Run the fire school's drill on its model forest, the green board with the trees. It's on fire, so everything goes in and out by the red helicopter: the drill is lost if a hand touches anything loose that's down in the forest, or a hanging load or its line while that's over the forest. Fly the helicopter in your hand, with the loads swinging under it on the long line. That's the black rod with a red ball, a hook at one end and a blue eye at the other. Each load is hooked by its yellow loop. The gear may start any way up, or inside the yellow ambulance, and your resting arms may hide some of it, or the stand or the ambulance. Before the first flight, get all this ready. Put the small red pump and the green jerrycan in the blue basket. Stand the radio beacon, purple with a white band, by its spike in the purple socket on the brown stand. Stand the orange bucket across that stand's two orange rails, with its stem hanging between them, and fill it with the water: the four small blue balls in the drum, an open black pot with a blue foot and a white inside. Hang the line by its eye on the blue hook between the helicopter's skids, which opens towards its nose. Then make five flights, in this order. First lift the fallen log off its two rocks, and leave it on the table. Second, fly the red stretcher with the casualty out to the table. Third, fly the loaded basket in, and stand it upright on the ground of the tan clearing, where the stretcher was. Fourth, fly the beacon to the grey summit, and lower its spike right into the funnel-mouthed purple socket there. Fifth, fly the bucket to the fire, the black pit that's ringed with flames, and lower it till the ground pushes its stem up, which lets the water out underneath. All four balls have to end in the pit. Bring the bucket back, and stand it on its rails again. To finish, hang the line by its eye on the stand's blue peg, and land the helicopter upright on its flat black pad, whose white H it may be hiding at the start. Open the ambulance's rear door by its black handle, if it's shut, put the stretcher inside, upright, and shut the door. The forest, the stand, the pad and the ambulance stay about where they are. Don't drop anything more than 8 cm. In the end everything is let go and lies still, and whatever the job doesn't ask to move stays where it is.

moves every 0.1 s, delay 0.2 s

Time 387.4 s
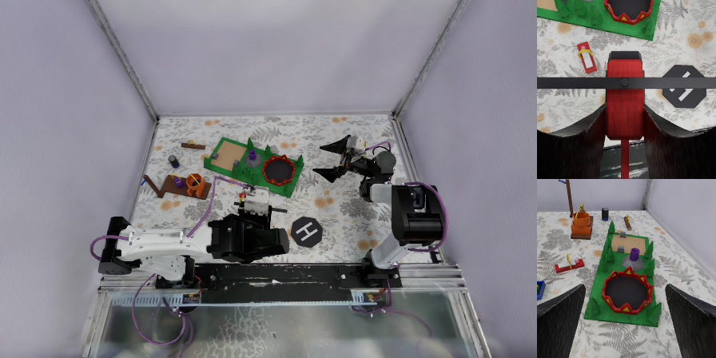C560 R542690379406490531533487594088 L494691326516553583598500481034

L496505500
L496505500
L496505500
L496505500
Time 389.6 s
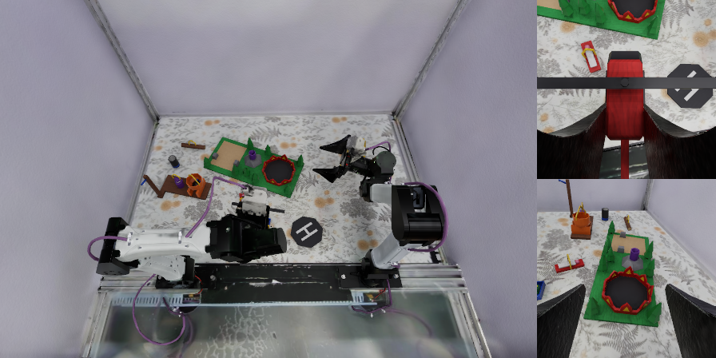C560 R542690379406490531533487594088 L493692326516553583598501481034

L503502507
L503503509
L504503510
L505503510
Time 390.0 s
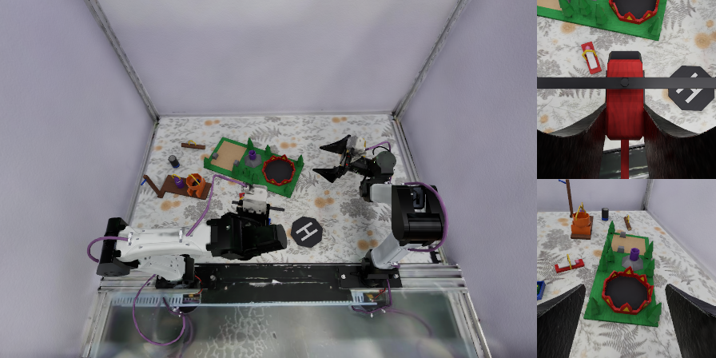C560 R542690379406490531533487594088 L493693328515554583598501482034

L507502509
L507501508
L507501507
L506502507
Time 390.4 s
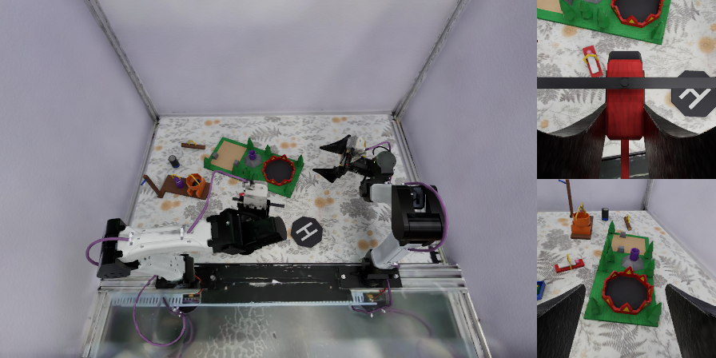C560 R542690379406490531533487594088 L493694332514554583598502482034

L506502505
L506501504
L506500503
L505501502
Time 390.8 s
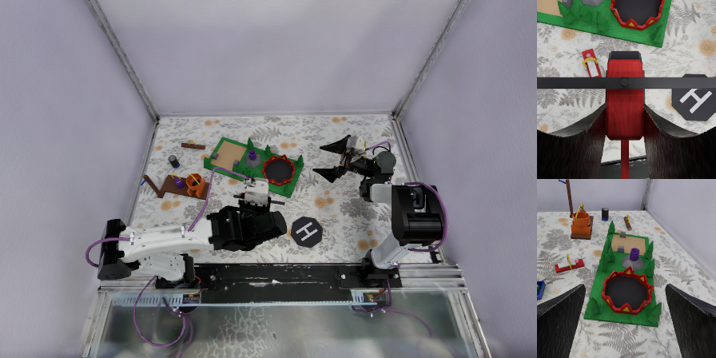C560 R542690379406490531533487594088 L493695334514554583598502482034

L504501501
L504501500
L504500500
L504500500
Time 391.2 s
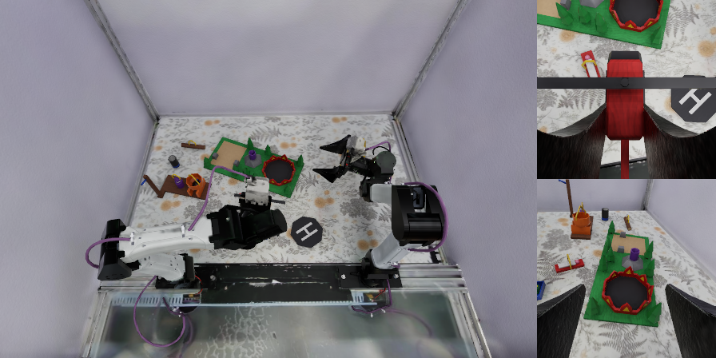C560 R542690379406490531533487594088 L494695334515554583598502481034

L504500500
L504500499
L504500499
L503500500
L503500500
L503500500
L503500500
L503500500
L502500500
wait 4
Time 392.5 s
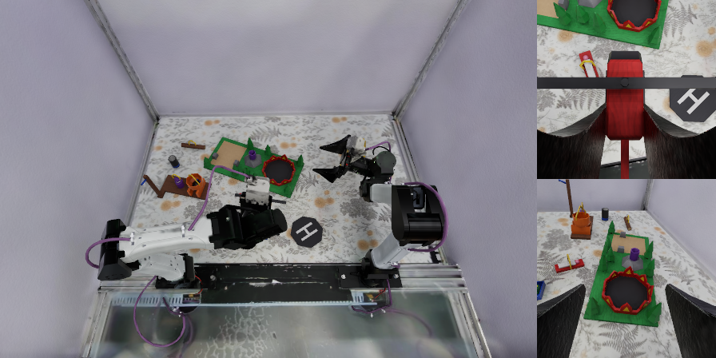C560 R542690379406490531533487594088 L495695335516554583598501481034

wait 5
L501500500
hold
hold
L501500499
L501498499
L501497499
L501495499
L501492499
L500488499
L500484499
L500479498
L500477498
L499476498
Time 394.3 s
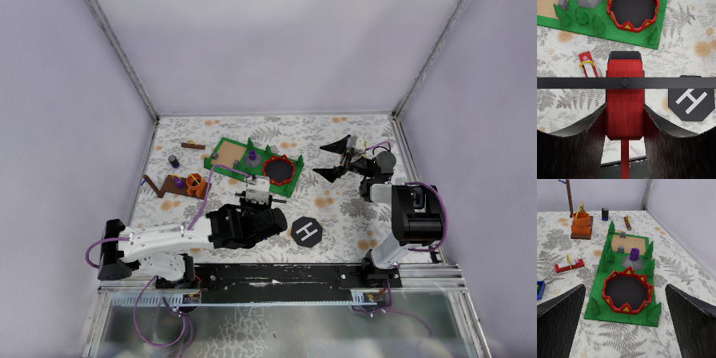C560 R542690379406490531533487594088 L495692334516554583598500481034

L498476498
L498476498
L498475498
L498476499
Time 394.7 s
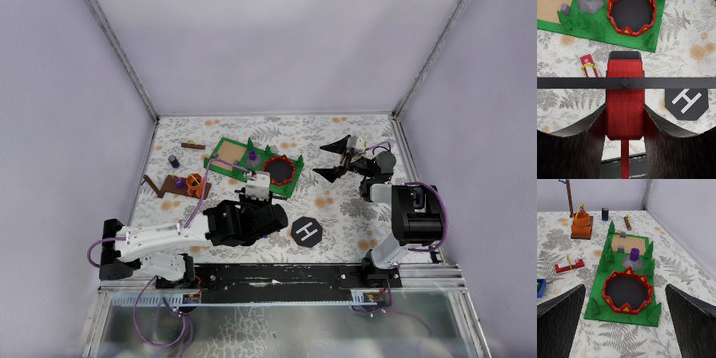C560 R542690379406490531533487594088 L495687334516554583598500481034

L498478499
L498481499
L498484499
L498487499
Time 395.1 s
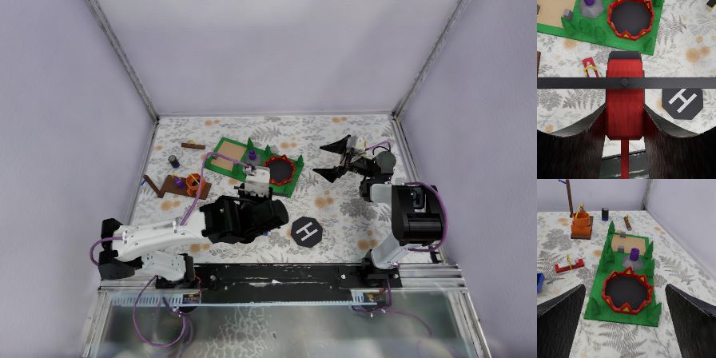C560 R542690379406490531533487594088 L495682334516554583598500481034

L498488499
L498490499
L499490499
L500491500
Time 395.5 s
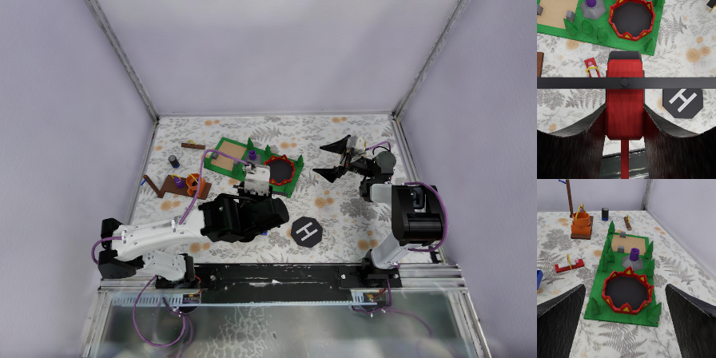C560 R542690379406490531533487594088 L495680334516554582598501481034

L500491500
L500491500
L500490500
L500490500
L500490500
L500490500
L500491500
L500492500
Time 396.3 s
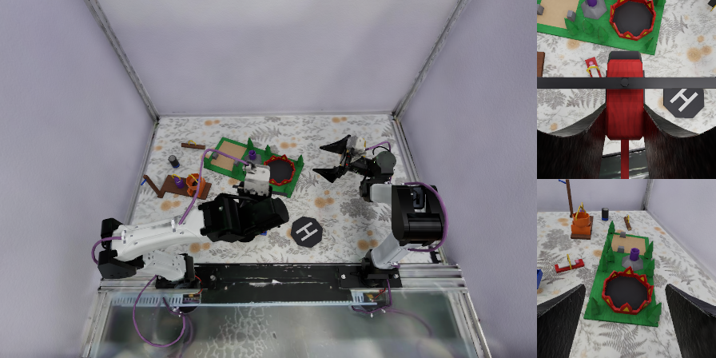C560 R542690379406490531533487594088 L495680334516555582598501480034

L500496500
L499498500
L499498500
L500498500
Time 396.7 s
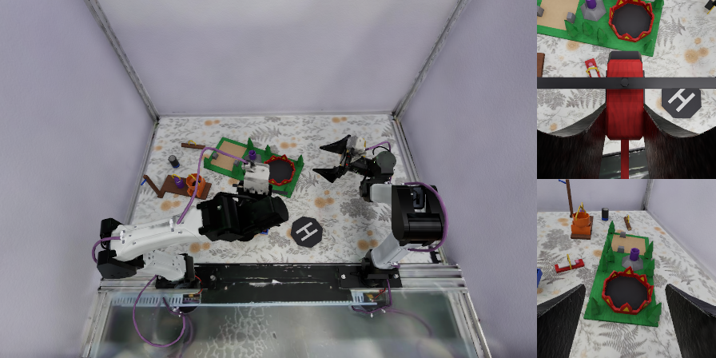C560 R542690379406490531533487594088 L495679334516554582598501480034

L500498500
L500498500
L500497500
L500497500
L500498500
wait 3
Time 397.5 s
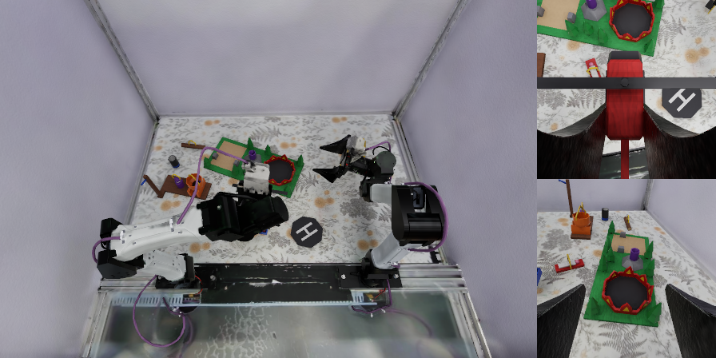C560 R542690379406490531533487594088 L495678334516554582598501480034

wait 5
L500498501
L499497502
L499496503
L497493506
L496491509500501500490
L493487515
L492484518
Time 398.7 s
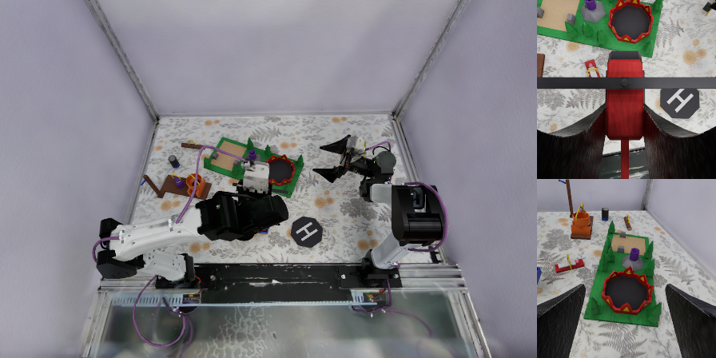C560 R542690379406490531533487594088 L494677335516554583598500481034

L491478524500504499490
L491474528500506498490
L490472532500508498490
L491469533501509497490
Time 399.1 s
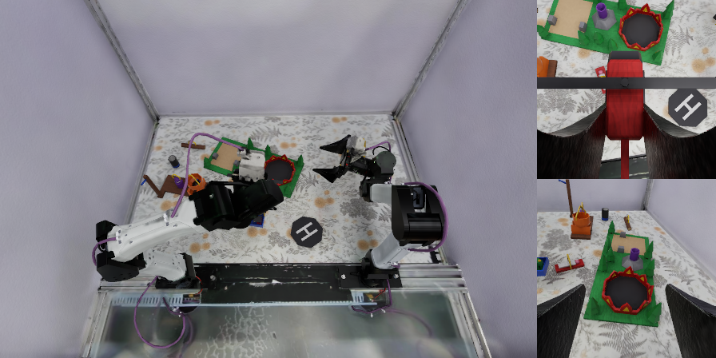C560 R542690379406490531533487594088 L490673343512555583599503484034

L497473525502510496490
L498475526502510496490
L499477529502511496490
L498477530502510495490
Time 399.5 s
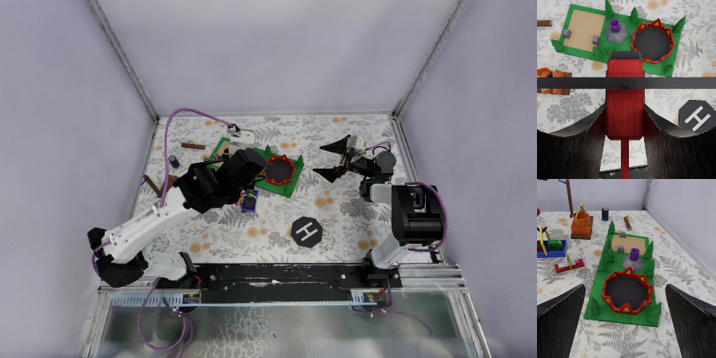C560 R542690379406490531533487594088 L484667352513556582598504482034

L499478534503510495490
L502482537502512496490
L504484535502511496490
L503484539503512496490
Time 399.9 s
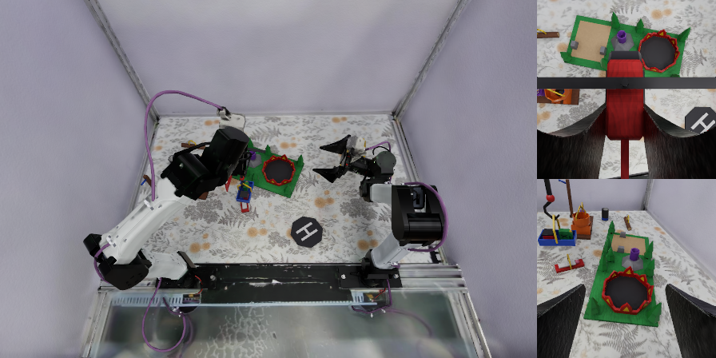C560 R542690379406490531533487594088 L478663362514557581598504480034

L503484539504512495490
L502484538505512495490
L501485541506512494490
L502485542506512495490
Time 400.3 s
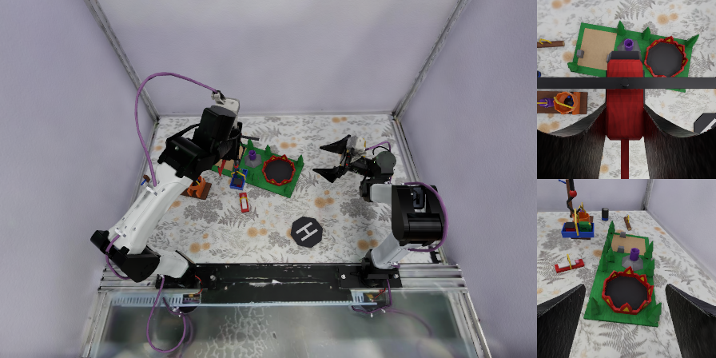C560 R542690379406490531533487594088 L474662372515559579598504478034

L502484541507512494490
L502485543507512495490
L501486544508512495490
L501486542508512495490
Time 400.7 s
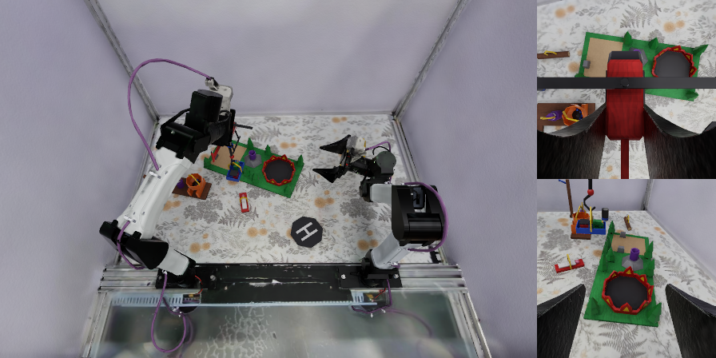C560 R542690379406490531533487594088 L469663384518561577597503475034

L500487544508511495490
L499489545508512495490
L501487541509511495490
L499491542509511495490
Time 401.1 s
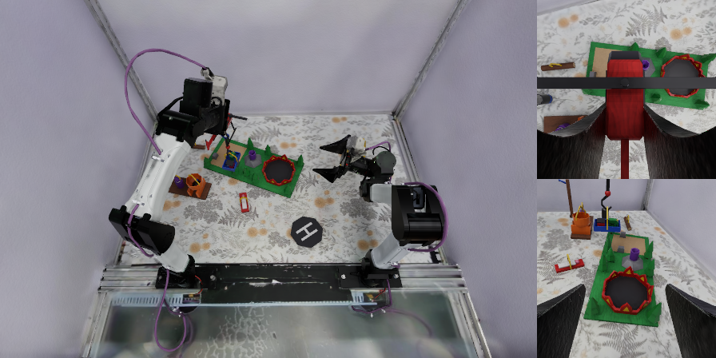C560 R542690379406490531533487594088 L464665396521562576596502472034

L499493542509511495490
L501490536510511495490
L500494537510510495490
L501498536510511495490
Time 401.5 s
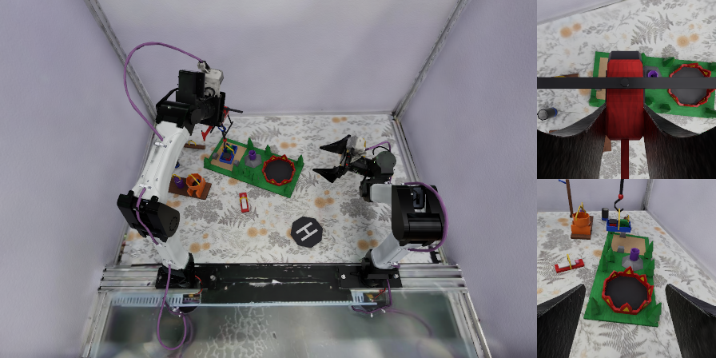C560 R542690379406490531533487594088 L460669407523562575595501470034

L502503536510510495490
L501508535510510496490
L503512528510509496490
L506517522510509496490
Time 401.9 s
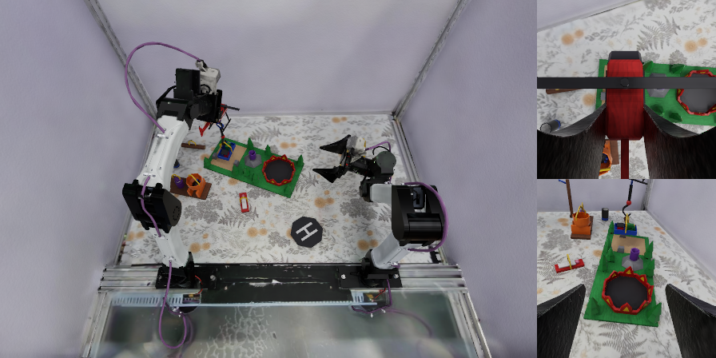C560 R542690379406490531533487594088 L456674415526562574594500467034

L507523517508508496490
L508519513508508496490
L508506512509507496490
L507500511510507496490
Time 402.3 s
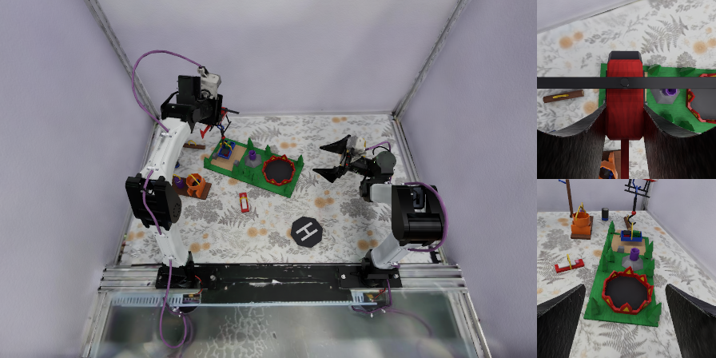C560 R542690379406490531533487594088 L456685418527562574594500465034

L507498509510507496490
L507501507509507496490
L507497505508506496490
L507494504508506496490
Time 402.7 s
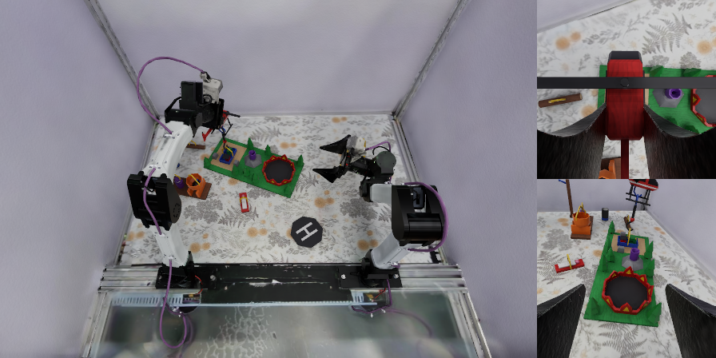C560 R542690379406490531533487594088 L456689420528561574594501465034

L506494503508506496490
L506497502507506496490
L506498500506506496490
L506495500507506496490
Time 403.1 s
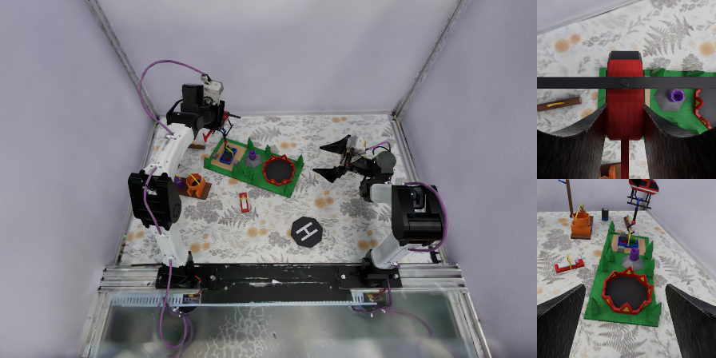C560 R542690379406490531533487594088 L456692421528560575594501465034

L506492501507506496490
L506491500507506496490
L506488500507506496490
L506488500506506496490
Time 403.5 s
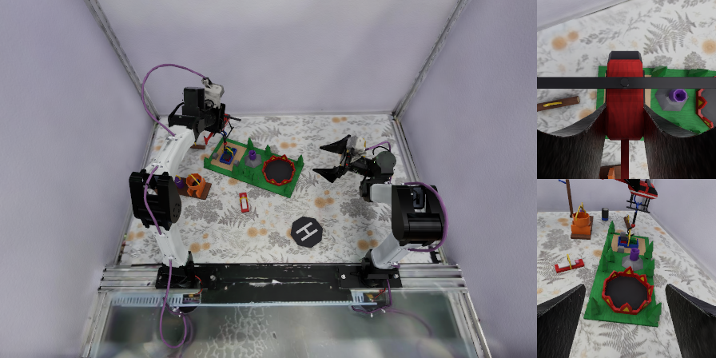C560 R542690379406490531533487594088 L456694421528560575593501464034

L506489499506506497490
L506488499506506497490
L506488499506506497490
L506488499506506497490
L506488499506506497490
L506489499506506496490
L505489498505505497490
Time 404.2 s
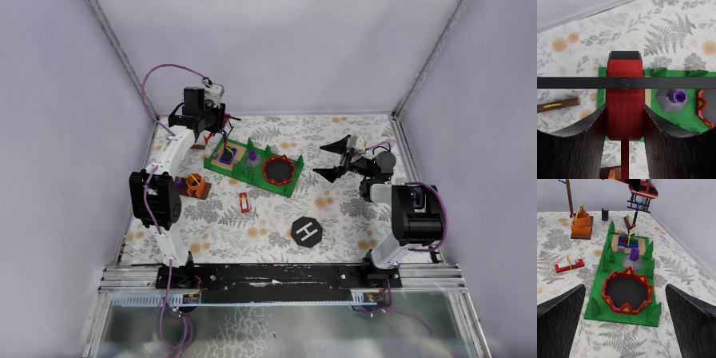C560 R542690379406490531533487594088 L456694421529559576593501464034

L504488499505504497490
L503488499504503498490
L503489499504503498490
L503490499504503498490
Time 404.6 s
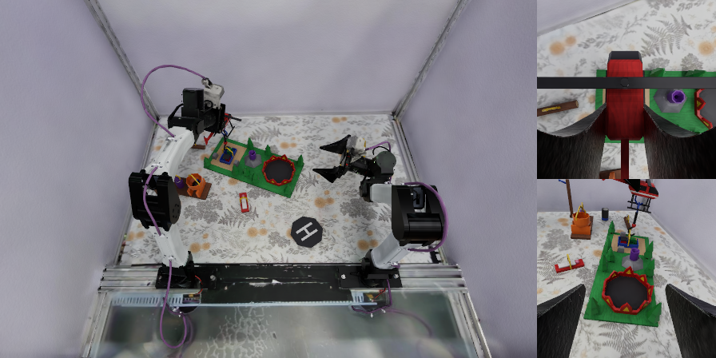C560 R542690379406490531533487594088 L457693421531557576592500462034

L503490499504502498490
L503490499503502498490
L502491498503502498490
L502491498503502498490
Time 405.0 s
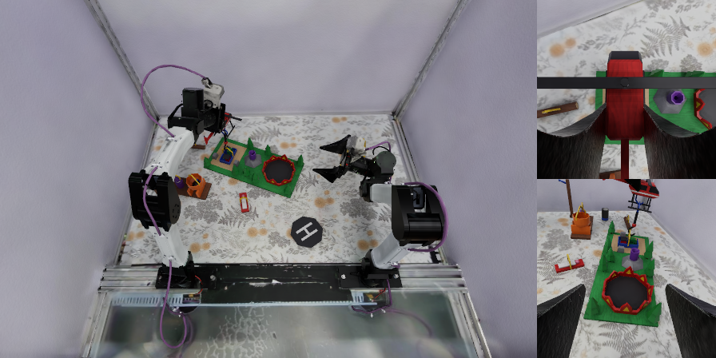C560 R542690379406490531533487594088 L457693421531557576592500462034

L502491498503502498490
L502491498503502498490
L502491498503502498490
L502491499503502498490
L502492499503502499490
L502494500
L502497500
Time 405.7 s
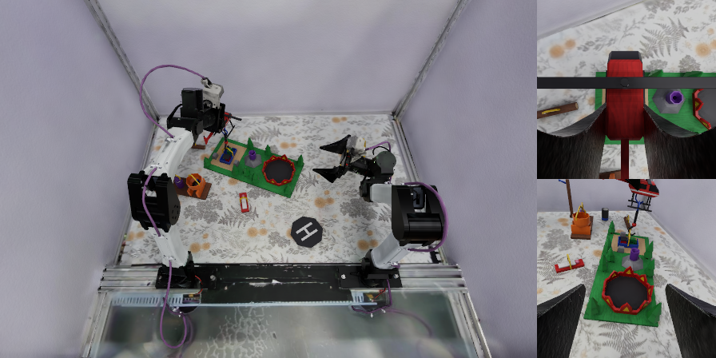C560 R542690379406490531533487594088 L457692421532556576592500461034

hold
hold
hold
hold
hold
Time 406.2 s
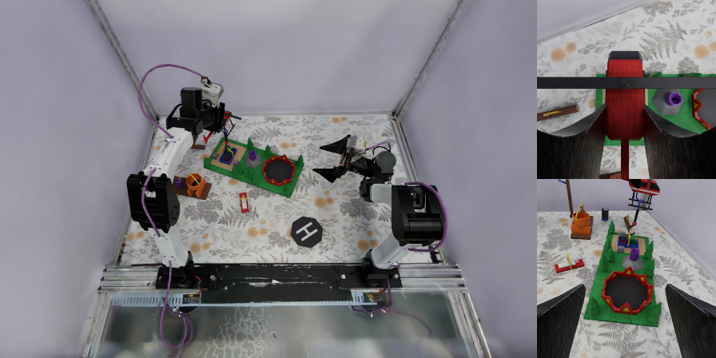C560 R542690379406490531533487594088 L457691421533555577592500460034

hold
hold
hold
hold
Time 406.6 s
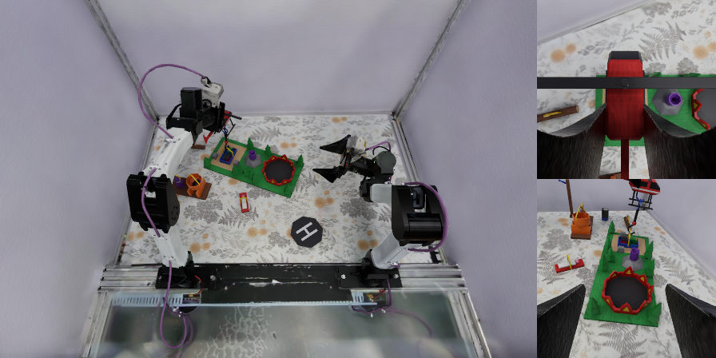C560 R542690379406490531533487594088 L457691421533554577592501460034

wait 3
L499501498
L498501496
L497502493
L496501492
L494501490
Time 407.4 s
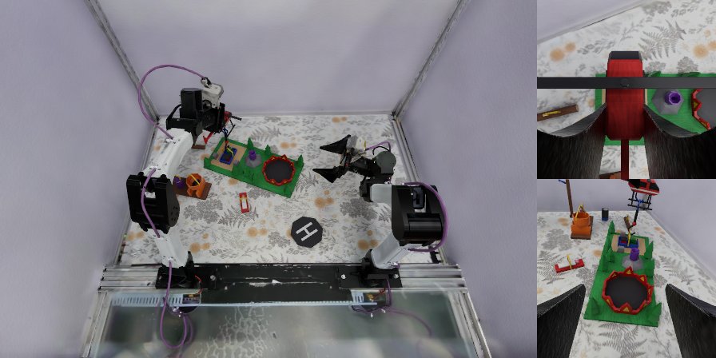C560 R542690379406490531533487594088 L457691420533555577592500460034

L492501489
L491502489
L491502491
L493502493
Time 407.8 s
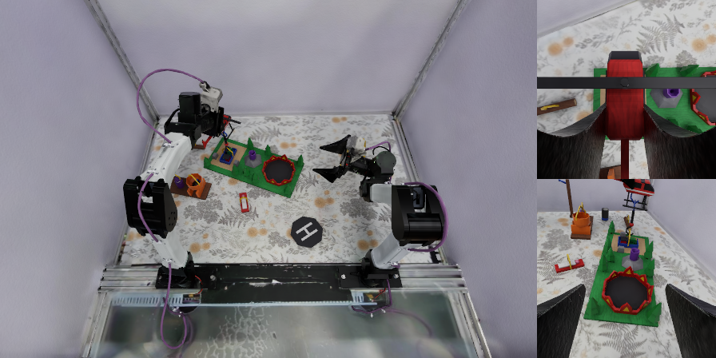C560 R542690379406490531533487594088 L456692415534555577591500460034

L493502494
L494503494
L494502496
L494502497
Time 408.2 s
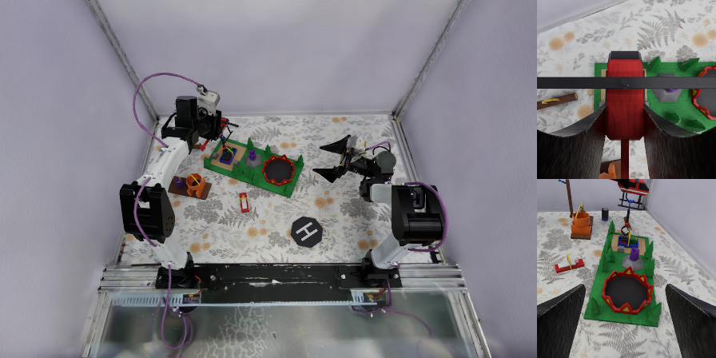C560 R542690379406490531533487594088 L455692413534554577591501460034

L495502498
L495502498
L496502499
L497502500
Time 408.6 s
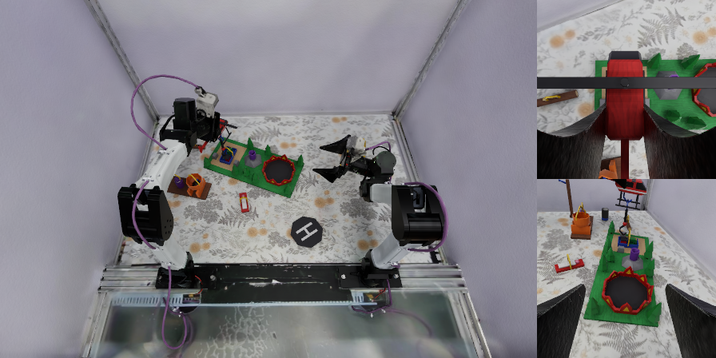C560 R542690379406490531533487594088 L454693411534554577591501460034

L497502501
L497502501
L497502501
L497502501
L497502501
L497502501
L498502501
L499502500
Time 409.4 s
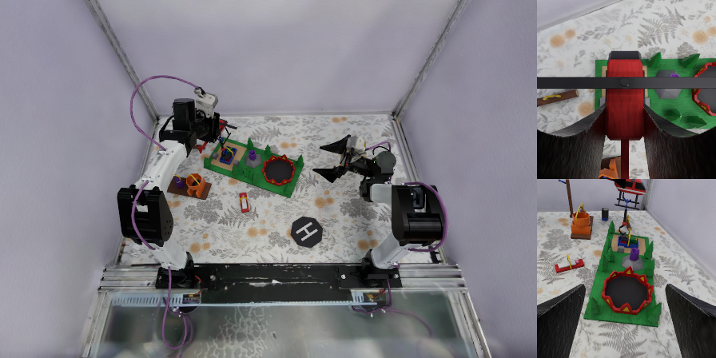C560 R542690379406490531533487594088 L453692411534554577591501460034

L500502500
L500502500
L500502500
L500502500
L500502500
L500502500
L500502500
L500502500
L500502500
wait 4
L500499500
L500497500
L500493500
L499489500
L498482498
L497475497
L493465495500499500490
